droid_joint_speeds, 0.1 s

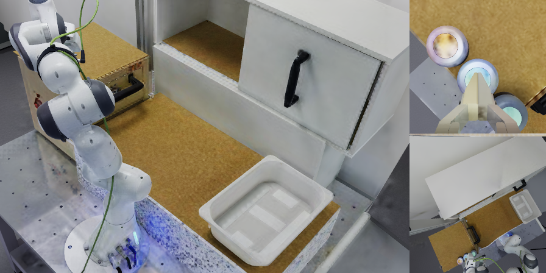R joints 19 -22 49 -113 11 116 63, 157 532 464, 22 26 -94, 74 -67 0, 0. Camera -610 -876 1437, 58 48 -66, 68 -73 6

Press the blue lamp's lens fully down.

[0.01, 0.00, 0.00, -0.06, 0.00, 0.06, 0.00, 1.00]
